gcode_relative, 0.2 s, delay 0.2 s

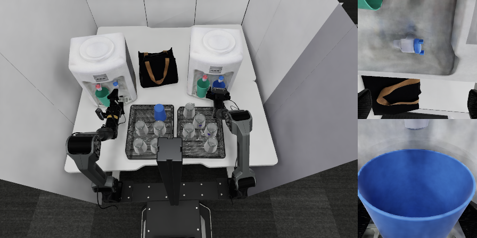R 576 -275 88, 96 -13 -26, -13 -99 -1, 84. L 440 293 215, 99 -5 -11, 11 0 99, 99. Camera -162 -4 1091, 47 -2 -88, -3 -100 1

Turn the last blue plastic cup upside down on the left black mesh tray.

T1 G91 G1 X0.7 Y0.2 Z0.1 A0.0 B0.0 C0.0 S29.3
T2 G91 G1 X-9.1 Y-10.7 Z-0.3 A0.0 B0.6 C-2.1 S93.9
